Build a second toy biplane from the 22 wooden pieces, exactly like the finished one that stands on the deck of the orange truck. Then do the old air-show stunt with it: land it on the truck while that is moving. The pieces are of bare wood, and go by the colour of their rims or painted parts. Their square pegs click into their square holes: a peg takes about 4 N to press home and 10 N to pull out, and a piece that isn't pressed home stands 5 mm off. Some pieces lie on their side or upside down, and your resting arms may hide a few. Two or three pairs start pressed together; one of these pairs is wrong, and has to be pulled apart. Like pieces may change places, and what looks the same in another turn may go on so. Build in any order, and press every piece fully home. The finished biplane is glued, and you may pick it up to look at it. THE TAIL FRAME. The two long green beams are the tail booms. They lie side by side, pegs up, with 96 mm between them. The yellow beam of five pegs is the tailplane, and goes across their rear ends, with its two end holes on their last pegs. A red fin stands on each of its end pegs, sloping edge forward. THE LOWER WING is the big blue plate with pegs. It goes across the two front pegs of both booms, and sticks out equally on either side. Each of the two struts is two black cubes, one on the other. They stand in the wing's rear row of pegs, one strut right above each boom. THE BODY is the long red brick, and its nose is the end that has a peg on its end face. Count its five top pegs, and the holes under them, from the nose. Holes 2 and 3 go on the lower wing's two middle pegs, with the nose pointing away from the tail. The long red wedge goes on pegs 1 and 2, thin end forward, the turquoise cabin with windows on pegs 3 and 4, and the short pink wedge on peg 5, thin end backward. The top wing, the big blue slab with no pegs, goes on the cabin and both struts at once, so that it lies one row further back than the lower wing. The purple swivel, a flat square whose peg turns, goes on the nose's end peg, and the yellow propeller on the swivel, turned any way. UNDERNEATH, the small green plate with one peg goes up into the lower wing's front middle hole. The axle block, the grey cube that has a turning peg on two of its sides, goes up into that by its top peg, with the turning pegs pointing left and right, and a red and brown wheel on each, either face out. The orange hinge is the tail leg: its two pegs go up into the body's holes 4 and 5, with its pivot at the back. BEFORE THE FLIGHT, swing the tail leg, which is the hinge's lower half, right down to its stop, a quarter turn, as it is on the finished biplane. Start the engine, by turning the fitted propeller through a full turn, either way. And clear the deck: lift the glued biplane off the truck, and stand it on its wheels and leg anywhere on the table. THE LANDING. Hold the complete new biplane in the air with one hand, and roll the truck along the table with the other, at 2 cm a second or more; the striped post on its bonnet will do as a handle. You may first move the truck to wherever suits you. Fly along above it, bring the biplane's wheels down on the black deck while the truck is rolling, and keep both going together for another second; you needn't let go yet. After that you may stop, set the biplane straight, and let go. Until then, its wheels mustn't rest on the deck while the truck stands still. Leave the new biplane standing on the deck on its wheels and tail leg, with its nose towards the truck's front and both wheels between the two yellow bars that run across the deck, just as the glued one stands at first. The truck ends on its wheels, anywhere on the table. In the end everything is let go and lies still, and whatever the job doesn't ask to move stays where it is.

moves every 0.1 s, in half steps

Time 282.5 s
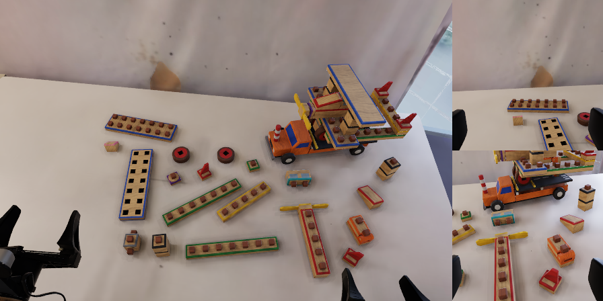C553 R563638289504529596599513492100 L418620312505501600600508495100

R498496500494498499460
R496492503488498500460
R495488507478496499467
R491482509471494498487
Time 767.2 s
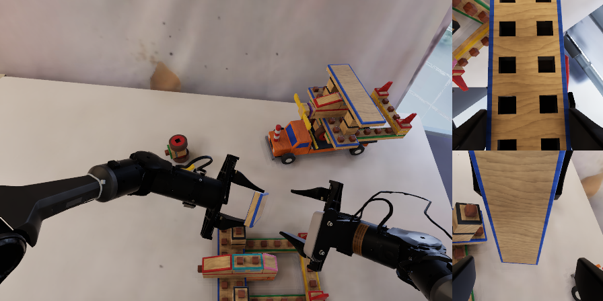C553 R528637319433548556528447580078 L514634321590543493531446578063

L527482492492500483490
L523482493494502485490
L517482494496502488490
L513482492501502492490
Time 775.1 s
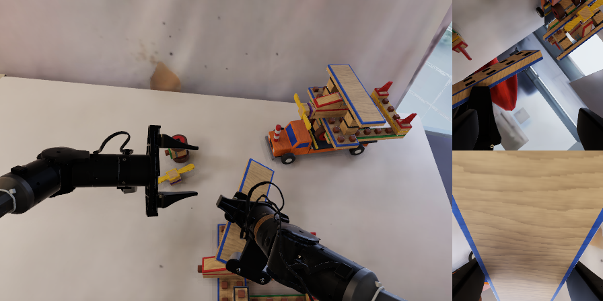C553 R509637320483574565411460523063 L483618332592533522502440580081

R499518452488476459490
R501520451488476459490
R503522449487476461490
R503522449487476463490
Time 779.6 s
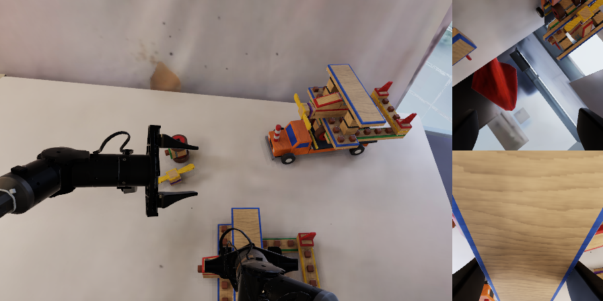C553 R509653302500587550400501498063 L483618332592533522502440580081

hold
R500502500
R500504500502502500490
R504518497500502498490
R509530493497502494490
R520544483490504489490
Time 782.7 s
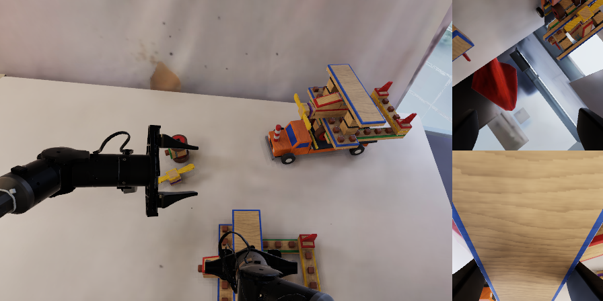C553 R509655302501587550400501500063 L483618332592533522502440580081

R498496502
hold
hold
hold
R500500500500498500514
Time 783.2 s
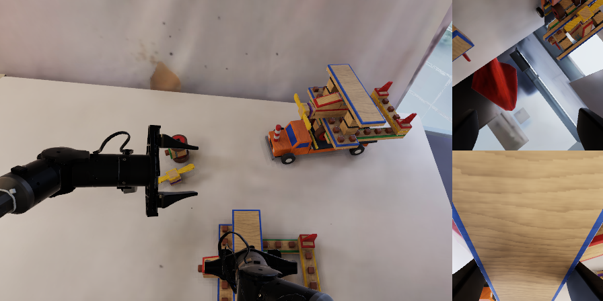C553 R509655302501587550400501500063 L483618332592533522502440580081

R502502500500500498508
R501482490500500500506
R505466479
R515456476499514504500
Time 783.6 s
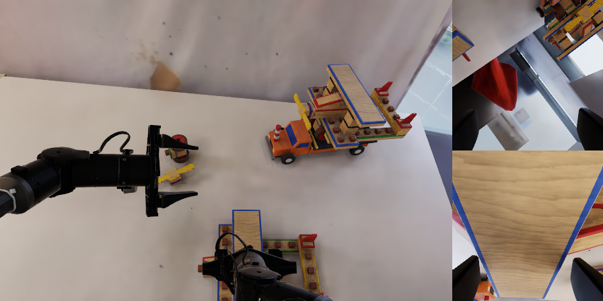C553 R508651301500586552400501499071 L483618332592533522502440580081

R519454479498526512500
R529464488498538516500
R534472495499546520500
R536478501501548524500
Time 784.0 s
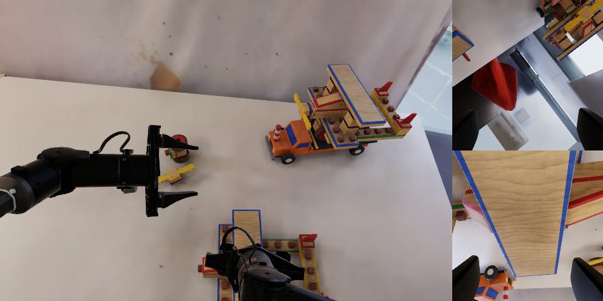C553 R510644300502585553401493514071 L483618332592533522502440580081

R535482505501550524500
R538484509502550526500
R540486511501550524500
R538486511504550526500
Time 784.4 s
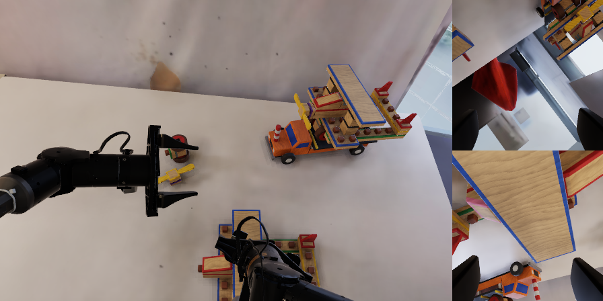C553 R513641302503584554408481534071 L483618332592533522502440580081

R538488511503550524500
R538488511504550526500
R540488513503548524500
R540486511506548525500
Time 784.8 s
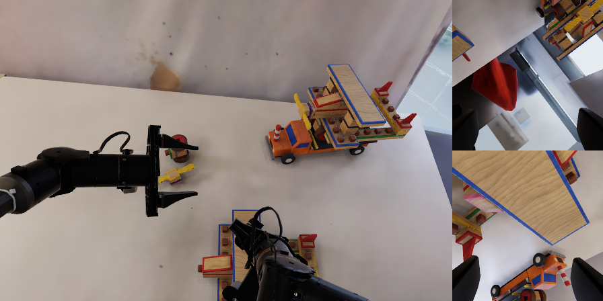C553 R518638304505583556424467556071 L483618332592533522502440580081

R540486511506548525500
R540486511506548525500
R540488511505548524500
R538488511505548524500
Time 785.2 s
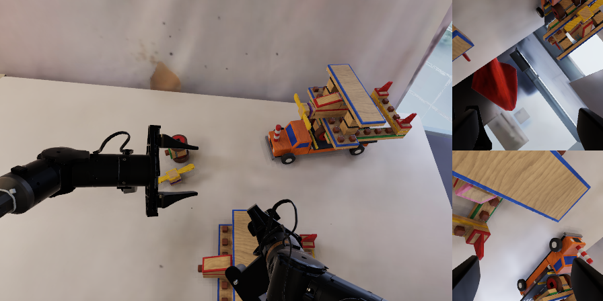C553 R522636306508582557444456570071 L483618332592533522502440580081

R536486513506548525500
R530484516508548527500
R528484516508548527500
R525484519508548527500
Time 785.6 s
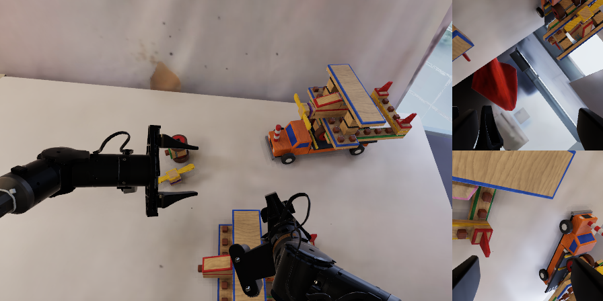C553 R525634308510581558465448578071 L483618332592533522502440580081

R525484521507548525500
R521484523507548525500
R519486524507548525500
R518488526507548525500
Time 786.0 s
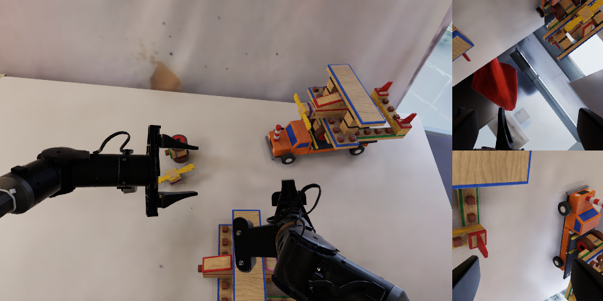C553 R526629312513579560495440580071 L483618332592533522502440580081

R516490528507546525500
R515490532507546525500
R513492535507546525500
R511492537507548525500
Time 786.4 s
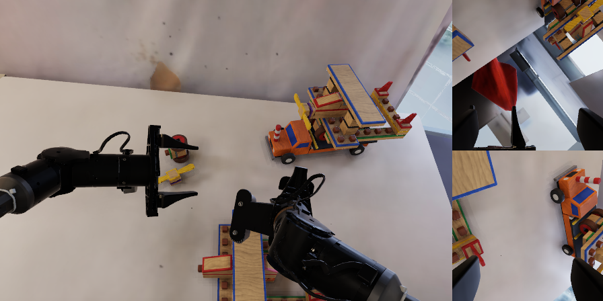C553 R527627318516578561522437575071 L483618332592533522502440580081

R509492539507548525500
R508492541509548525500
R508494545509546525500
R507496548509546525500
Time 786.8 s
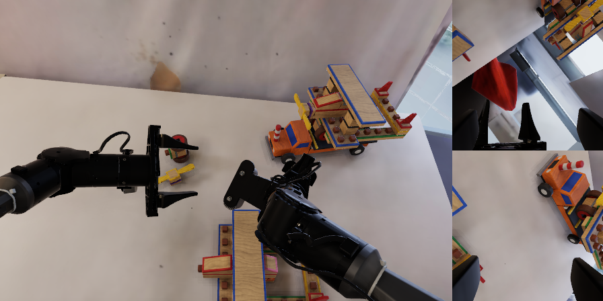C553 R526624324519577561544437565071 L483618332592533522502440580081

R507496550509546525500
R505498552509546525500
R504500556509546525500
R504504558511546525500
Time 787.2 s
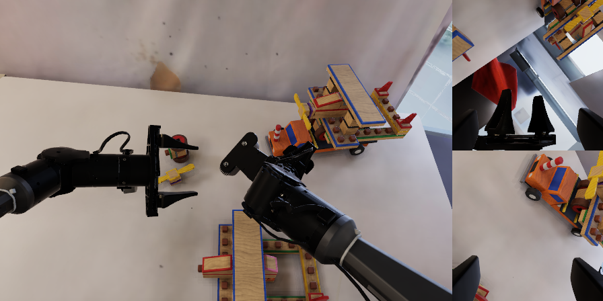C553 R524623334523575561567442546071 L483618332592533522502440580081

R502506560511546525500
R503510564511546525500
R503512566511546525500
R505516568511546525500
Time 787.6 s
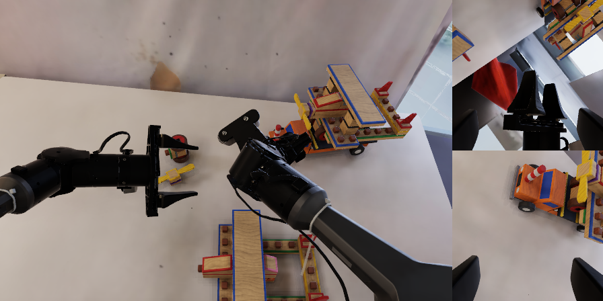C553 R522624344527574561583450525071 L483618332592533522502440580081

R505520568513546524500
R509524569513546524500
R509528569513546524500
R513530569513544524500
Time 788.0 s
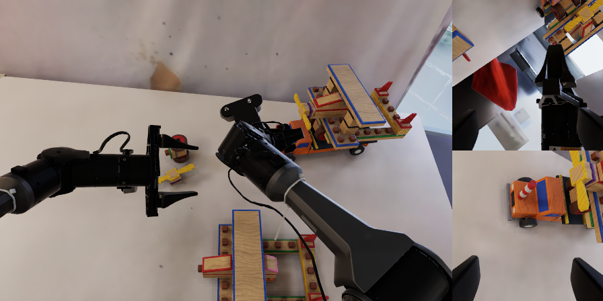C553 R520627355530573561591459504071 L483618332592533522502440580081

R515532569513544524500
R519534566515544524500
R521538564515546524500
R525540563515546524500
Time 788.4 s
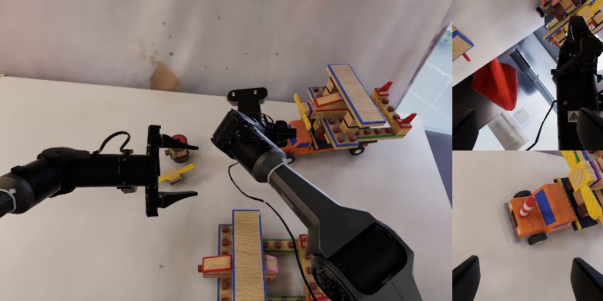C553 R520632368534572560594474478071 L483618332592533522502440580081

R527542561515544524500
R532546560515544524500
R534548556515542522500
R529534538510532517500
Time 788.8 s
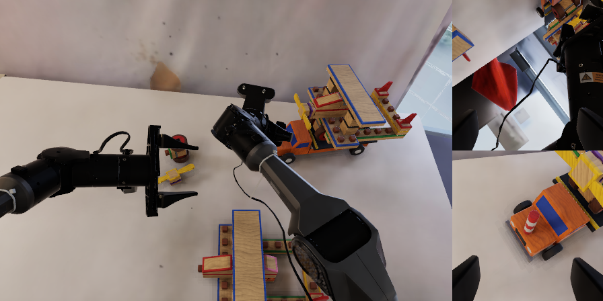C553 R522639377537571559590487459071 L483618332592533522502440580081

R531532532510528513500
R530528528508524511500
R530528528508524511500
R529522518505518507500
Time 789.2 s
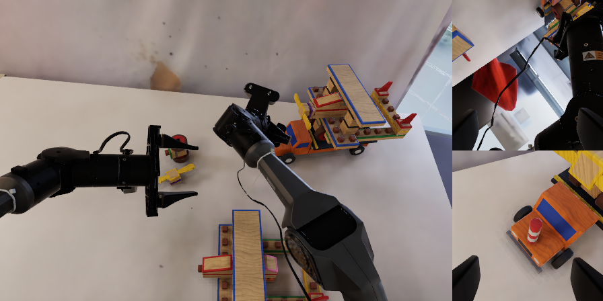C553 R524643382540571559585496448071 L483618332592533522502440580081

R526520515503514506500
R524518513503510504500
R524516515501508504500
R526518513500508502500
